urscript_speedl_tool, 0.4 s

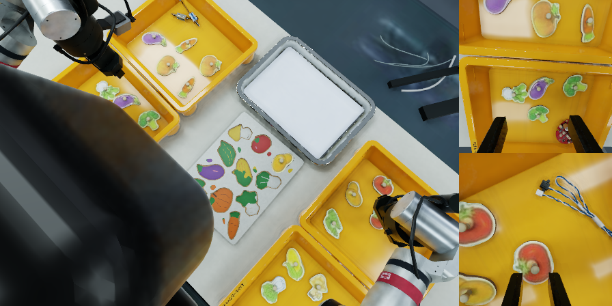R 404 816 4, 15 99 5, 35 0 -94, 22. L -295 693 376, 7 100 4, 76 -2 -65, 61. Camera 855, 0 98 22, 100 0 0

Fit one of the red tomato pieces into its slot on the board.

speedl(in_tool([-0.002, -0.001, 0.033, 0.00, 0.00, 0.00]), a=5) # right
rq_move(162) # right
speedl(in_tool([0.000, 0.000, 0.000, 0.00, 0.00, 0.00]), a=5) # left
rq_move(7) # left
